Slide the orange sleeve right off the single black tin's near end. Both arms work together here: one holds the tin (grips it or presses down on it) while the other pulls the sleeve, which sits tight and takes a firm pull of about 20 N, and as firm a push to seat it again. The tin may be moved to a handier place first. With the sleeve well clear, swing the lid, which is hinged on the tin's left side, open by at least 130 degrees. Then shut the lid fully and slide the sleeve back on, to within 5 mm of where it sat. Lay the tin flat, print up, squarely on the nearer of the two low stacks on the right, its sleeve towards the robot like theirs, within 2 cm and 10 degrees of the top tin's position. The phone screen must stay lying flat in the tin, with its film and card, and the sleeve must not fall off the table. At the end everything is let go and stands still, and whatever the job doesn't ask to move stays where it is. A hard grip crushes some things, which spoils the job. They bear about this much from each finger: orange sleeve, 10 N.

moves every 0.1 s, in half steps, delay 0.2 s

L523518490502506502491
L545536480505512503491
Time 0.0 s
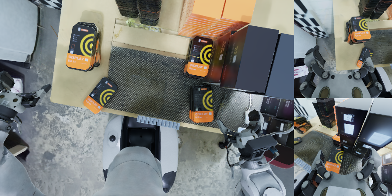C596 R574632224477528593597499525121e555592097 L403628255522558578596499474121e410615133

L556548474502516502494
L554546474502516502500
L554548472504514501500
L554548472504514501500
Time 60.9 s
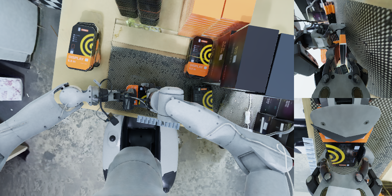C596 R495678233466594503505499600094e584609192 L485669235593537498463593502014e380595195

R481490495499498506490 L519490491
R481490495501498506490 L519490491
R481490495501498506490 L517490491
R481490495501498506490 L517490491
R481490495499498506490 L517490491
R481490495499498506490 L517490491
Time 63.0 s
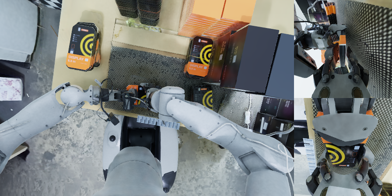C596 R494678234463593503504498600093e584609192 L486669235593536497464593502029e381596196

hold
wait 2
L472488501
L444476504
L437476509
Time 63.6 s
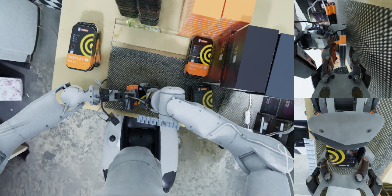C596 R494678233463593503504499600093e584609191 L486668234593535497465594502038e380595195

R512490498502490498490 L443466510
R524480496503478495490 L444456508
R524478500505478495490 L451462509
R525476502505478495490 L455458508
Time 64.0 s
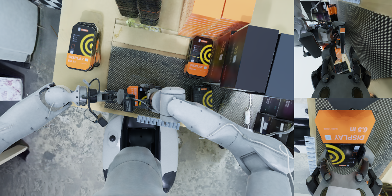C596 R495677232464593501499498600093e585608192 L474663235593536496464593502038e374589192

R528474497505474493490 L454448506
R525478502505480495490 L459452509
R526478500505478495490 L481474505
R532476497507470493490 L496492503
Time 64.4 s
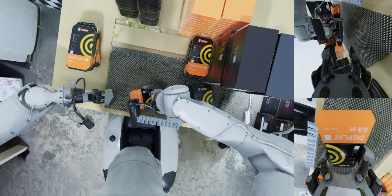C596 R500673232467594498483496598093e588605193 L465656235593536496465593502038e368582189

R536478500509466492490 L500496502
R538482499507466493490e526458520 L499498504
R538488497507468493490e526454522 L499498504
R541490501508466490490 L499498504
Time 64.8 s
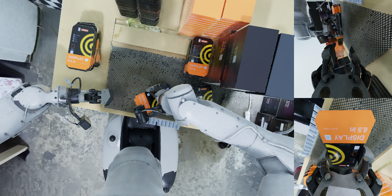C596 R507668230472596495460493591093e592600195 L463653235593536497464593502038e366580188

R540494499508466490490
R536494498509466492490
R543492501508466490490
R545490504508466488490
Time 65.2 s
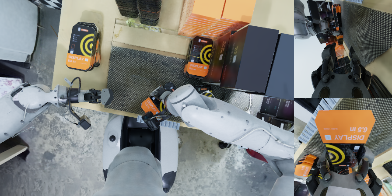C596 R514667229478597494438491578093e597590199 L463653236593536497464593502038e366580188

R545490504508466490490
R543490505510466490490
R543490501508466490490
R538490499508466490490e497434517
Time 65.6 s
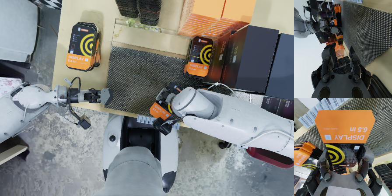C596 R522666228485599494420491559093e599573207 L463653236593536497464593502038e366580188

R539492501508466490490
R536492500509466492490
R524494500503480495490
R522494498503484495490e490452512
